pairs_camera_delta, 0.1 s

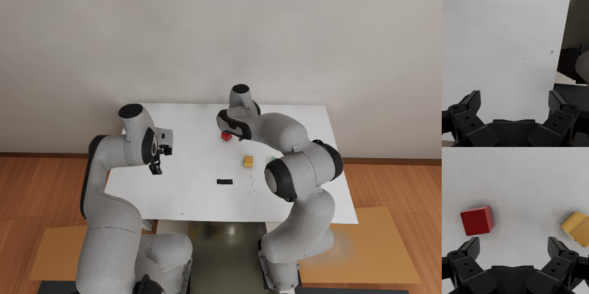R 75 -71 1220, -2 52 86, 62 68 -40, 85. L -248 63 935, 3 51 86, 8 85 -52, 85. Camera 1133, 0 -52 -85

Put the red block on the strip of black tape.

R: position x=-35 y=-27 z=+61 rotation rx=-0.3 ry=-3.1 rz=-7.0
